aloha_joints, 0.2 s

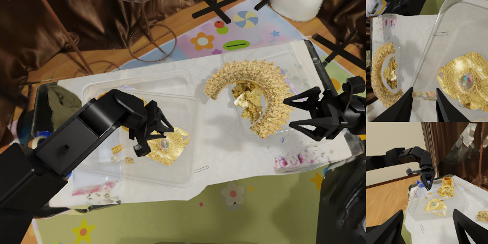R joints -76 46 84 -69 -94 66 5, 602 -133 257, 3 100 4, 98 -2 -20, 65. L joints 83 -46 -82 87 -38 -47 59, 597 169 153, -5 -64 -76, -28 74 -61, 29. Torso joints 300. Base. Camera 351 79 735, 43 7 -90, 3 -100 -6
[1.448, -0.797, -1.431, 1.522, -0.666, -0.818, 1.032, 0.29, -1.334, 0.804, 1.475, -1.207, -1.641, 1.146, 0.085, 0.65, 0.300, 0.000, 0.000, 0.000]

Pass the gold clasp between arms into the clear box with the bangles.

[1.479, -0.801, -1.493, 1.519, -0.748, -0.841, 1.075, 0.15, -1.334, 0.804, 1.474, -1.207, -1.641, 1.146, 0.085, 0.65, 0.300, 0.000, 0.000, 0.000]
